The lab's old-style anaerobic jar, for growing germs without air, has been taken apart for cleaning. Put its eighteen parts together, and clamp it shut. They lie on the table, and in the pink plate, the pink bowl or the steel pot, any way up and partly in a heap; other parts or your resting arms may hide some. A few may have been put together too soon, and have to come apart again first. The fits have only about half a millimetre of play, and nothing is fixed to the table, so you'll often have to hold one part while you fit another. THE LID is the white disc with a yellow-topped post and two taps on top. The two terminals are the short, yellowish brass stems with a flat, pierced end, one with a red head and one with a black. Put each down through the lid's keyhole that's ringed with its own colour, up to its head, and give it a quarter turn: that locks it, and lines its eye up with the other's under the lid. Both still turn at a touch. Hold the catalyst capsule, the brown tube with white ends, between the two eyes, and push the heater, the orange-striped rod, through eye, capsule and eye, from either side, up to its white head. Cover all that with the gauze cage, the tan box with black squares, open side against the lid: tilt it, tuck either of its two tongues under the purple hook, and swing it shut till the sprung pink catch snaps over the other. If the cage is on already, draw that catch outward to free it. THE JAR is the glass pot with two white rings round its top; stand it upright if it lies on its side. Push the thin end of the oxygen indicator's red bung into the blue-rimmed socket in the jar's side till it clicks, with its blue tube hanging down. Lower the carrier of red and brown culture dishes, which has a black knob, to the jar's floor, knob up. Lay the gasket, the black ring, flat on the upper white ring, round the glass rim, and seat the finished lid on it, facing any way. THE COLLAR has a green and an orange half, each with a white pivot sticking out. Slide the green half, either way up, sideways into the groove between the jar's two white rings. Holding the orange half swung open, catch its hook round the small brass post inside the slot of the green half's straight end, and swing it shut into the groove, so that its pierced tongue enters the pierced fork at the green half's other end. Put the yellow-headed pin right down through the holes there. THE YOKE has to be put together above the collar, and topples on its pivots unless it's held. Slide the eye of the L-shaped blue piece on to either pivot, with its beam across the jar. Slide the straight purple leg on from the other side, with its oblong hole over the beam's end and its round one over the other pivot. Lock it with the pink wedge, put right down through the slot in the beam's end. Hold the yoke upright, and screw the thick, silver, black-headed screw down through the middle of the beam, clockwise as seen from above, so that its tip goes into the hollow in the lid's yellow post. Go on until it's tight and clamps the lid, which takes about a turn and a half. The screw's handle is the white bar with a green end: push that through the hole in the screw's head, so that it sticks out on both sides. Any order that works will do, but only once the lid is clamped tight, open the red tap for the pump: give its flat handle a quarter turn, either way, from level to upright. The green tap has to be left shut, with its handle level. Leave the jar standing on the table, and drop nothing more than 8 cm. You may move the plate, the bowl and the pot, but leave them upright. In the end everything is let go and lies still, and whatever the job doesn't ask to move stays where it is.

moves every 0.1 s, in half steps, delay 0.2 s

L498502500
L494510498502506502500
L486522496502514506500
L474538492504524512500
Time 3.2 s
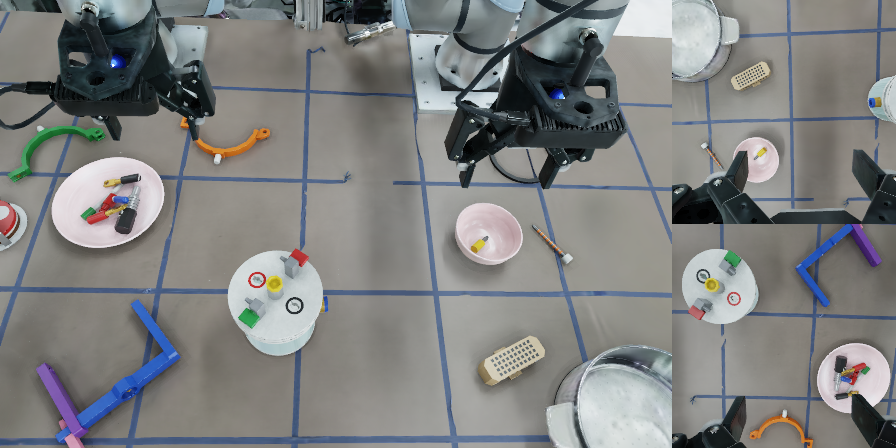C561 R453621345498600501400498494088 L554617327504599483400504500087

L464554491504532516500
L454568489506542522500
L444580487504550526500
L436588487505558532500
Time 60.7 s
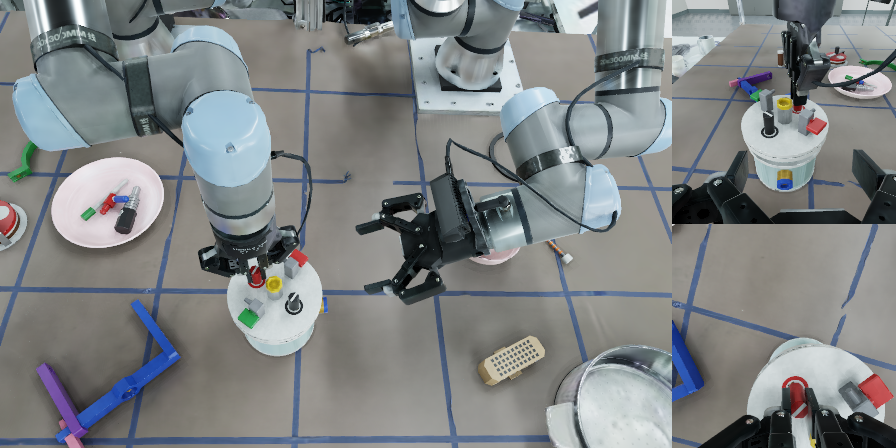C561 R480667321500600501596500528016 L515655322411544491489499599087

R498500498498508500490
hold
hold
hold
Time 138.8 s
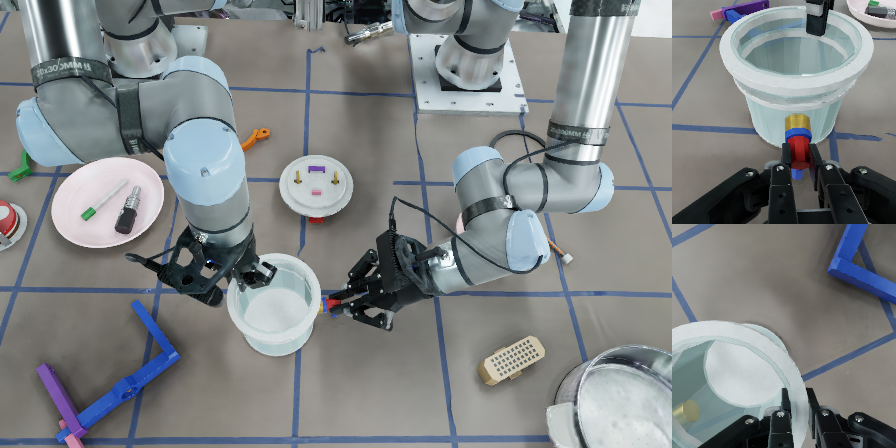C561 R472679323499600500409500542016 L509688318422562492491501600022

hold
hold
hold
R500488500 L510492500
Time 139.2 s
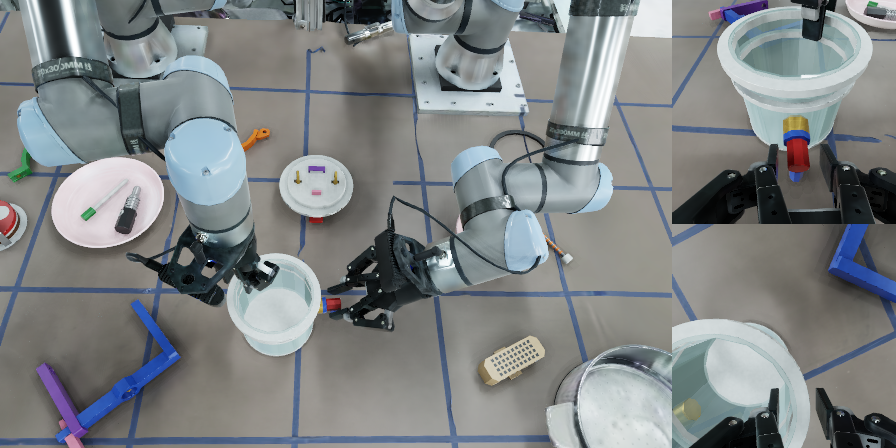C561 R473679323500600500409500542034 L508688318422562492491501600038

R500474500 L518486502
R500474498 L518486502
R502464496 L522482504
R502458496 L526478504
R500458496 L526478504
R500454498 L528476504
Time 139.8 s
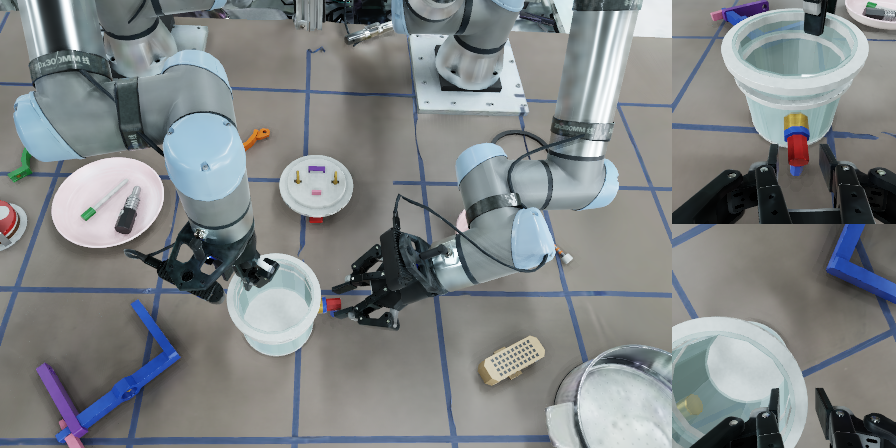C561 R473677323499600500409499542034 L510687318422562492491501600038

R500452498 L530474504
R500462498 L524480504
R500472498 L518486502
R500482496 L510490502
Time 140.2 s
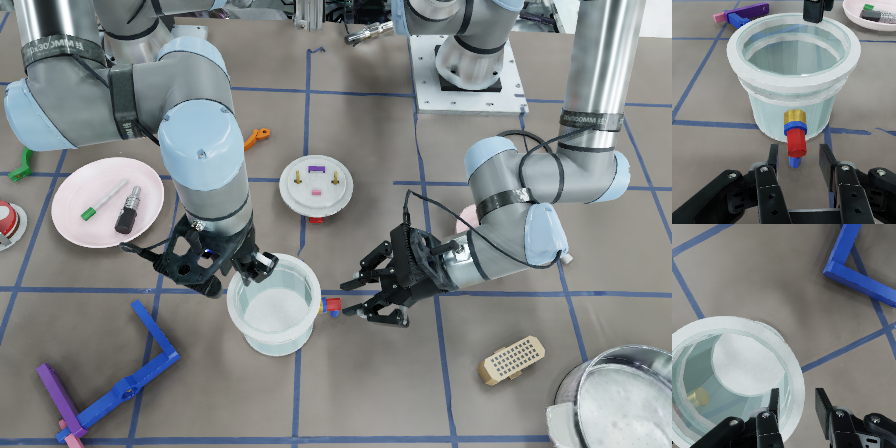C561 R473672323499600500409499542034 L514684319422562492491501600038

R500488496 L506494502
R500492496 L502496502
R500496498
hold
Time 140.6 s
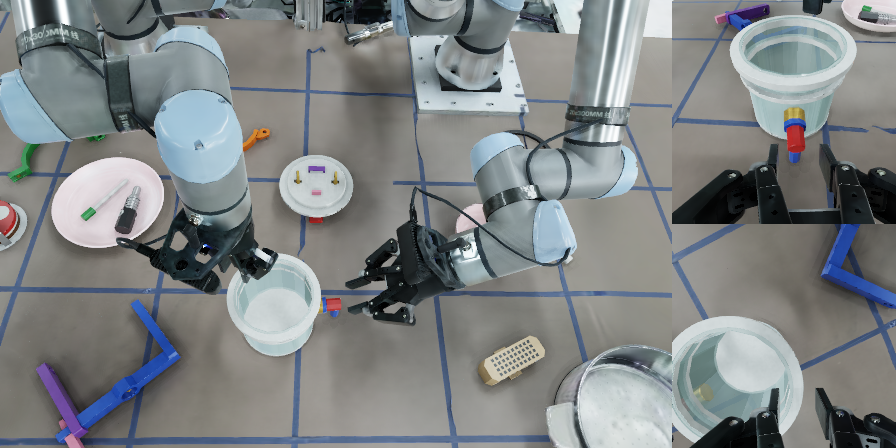C561 R473670323499600500409499542034 L515683319422562492491501600038

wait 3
R494502502502498498500
R478496506502496498500
R450490515504490498500
R420482527504484496500
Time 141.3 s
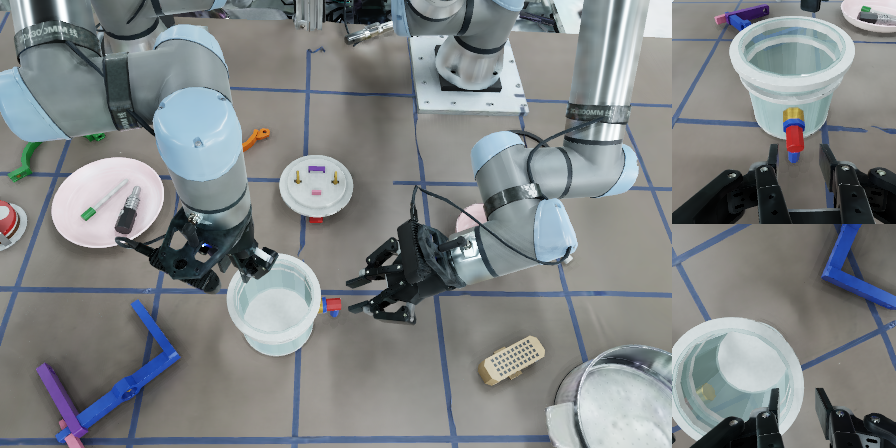C561 R473669323500600500409500542034 L515683319422562492491501600038

R391476542506478494500
R365470558506472492500
R345468574506468490500
R333466593506464488500
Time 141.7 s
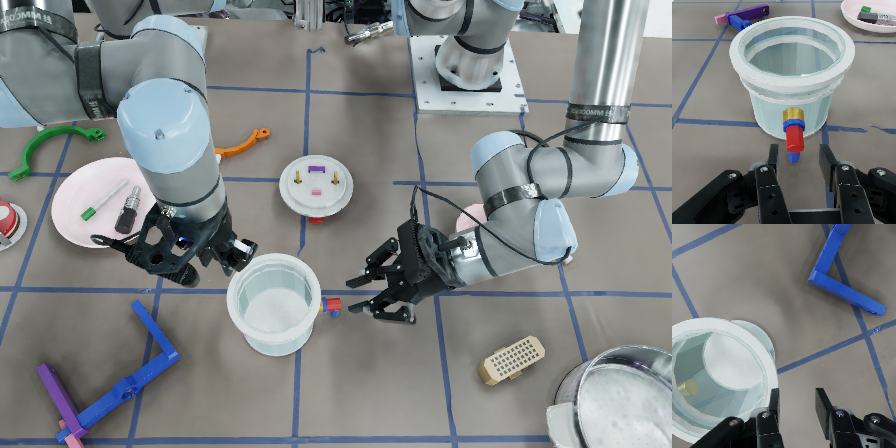C561 R464667325501600501407501536034 L515683319422562492491501600038

R330468607506460484500
R334474621504458482500
R344480633502456482500
R358486638500456480500
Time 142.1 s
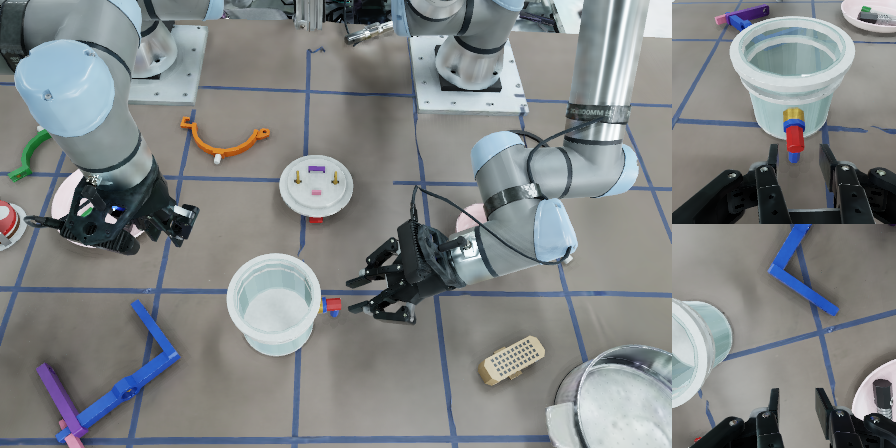C561 R445663335506600504403505522034 L515682319422562492491501600038

R374494640498458480500
R392500638496460482500
R410506629494464482500
R430510619492466484500
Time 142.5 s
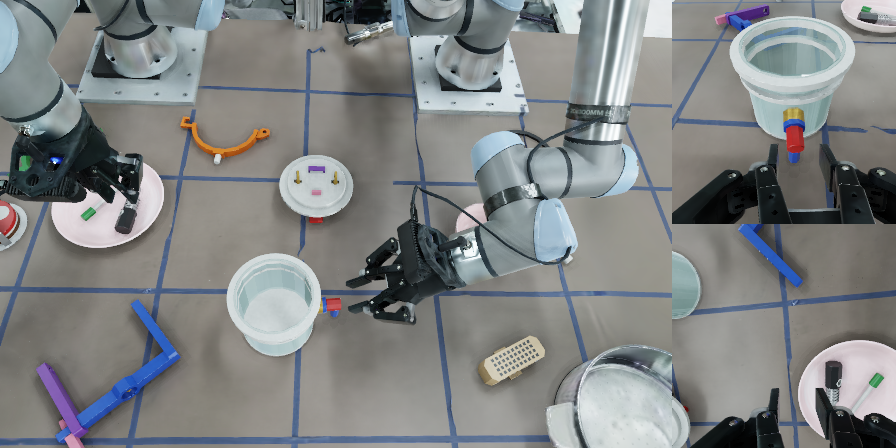C561 R427660351513599506401512504034 L515682319422562492491501600038

R446512603492472486500
R461512585494476488500
R475510562496484492500
R485508540498490494500
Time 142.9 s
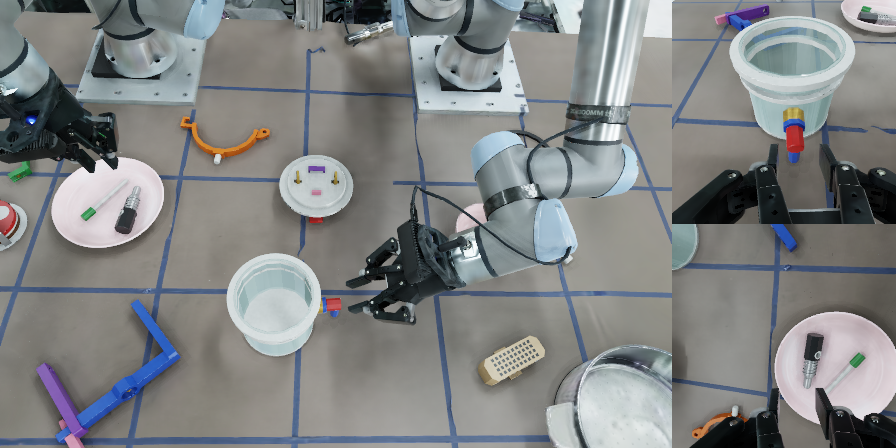C561 R417661365519598505402519490034 L515683319422562492491501600038

R492506524498494496500
R496504512
R498504508
R500502504
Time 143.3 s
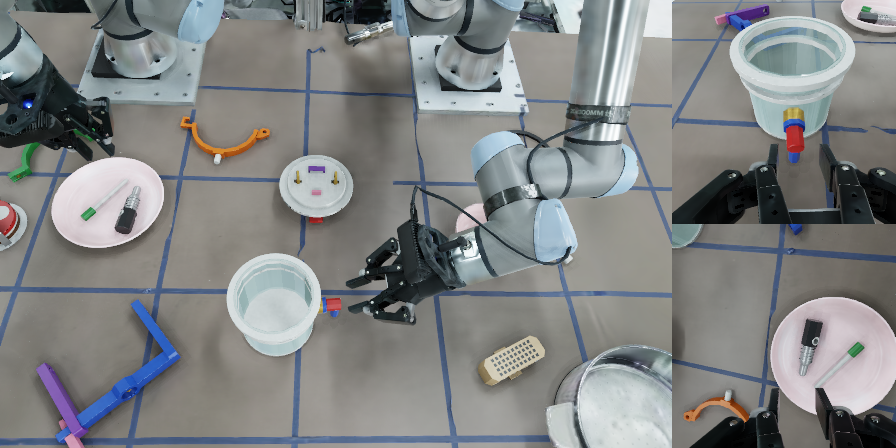C561 R415662370521598504404521484034 L515683319422562492491501600038

R500502504
hold
R498502502
R490504502
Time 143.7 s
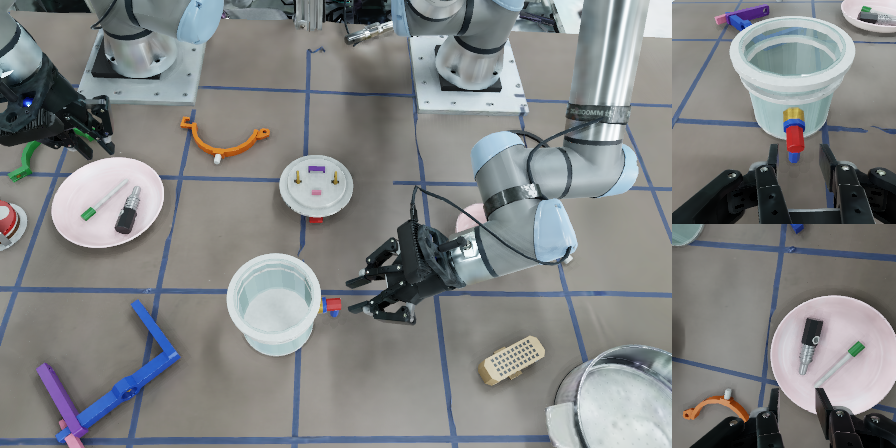C561 R414662371521598504404522483034 L515683319422562492491501600038

R478508504500496498500
R462512509498494498500
R446518513496492496500
R432522519496488496500
R418526523494486494500
R406530529492484494500
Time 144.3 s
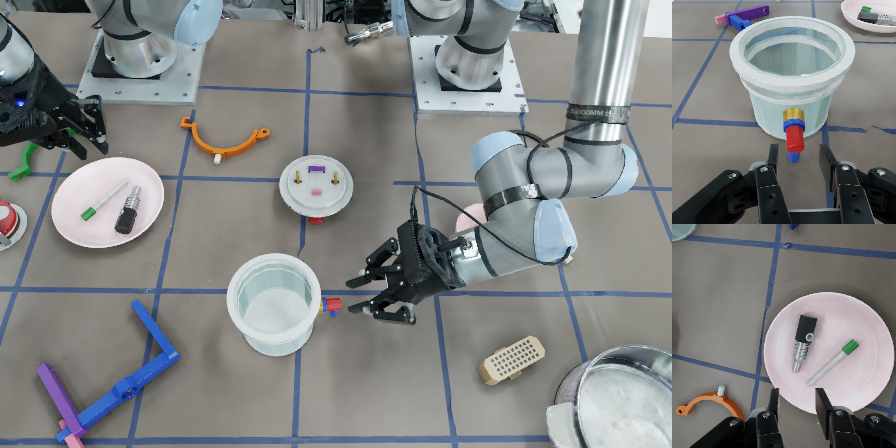C561 R411663372522597504404523481034 L515683319422562492491501600038

R397534538490482492500
R389538546488482492500
R385540552484480492500
R385542560482480492500
